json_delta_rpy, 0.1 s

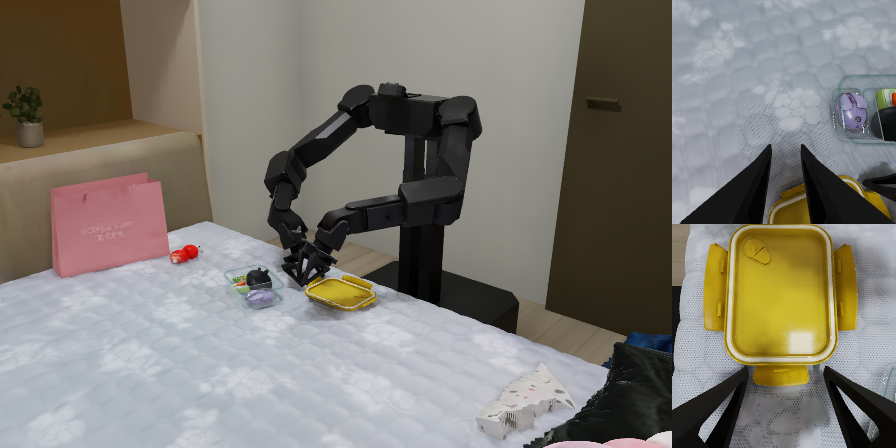R 493 18 25, -1 50 -86, 100 3 1, 87. L 650 143 118, 56 -19 -81, -32 -95 -1, 33. Camera 1700 1211 818, -70 -63 -34, -67 74 0

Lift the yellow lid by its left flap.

{"right": {"grip": 0.88}, "left": {"grip": 0.32}}
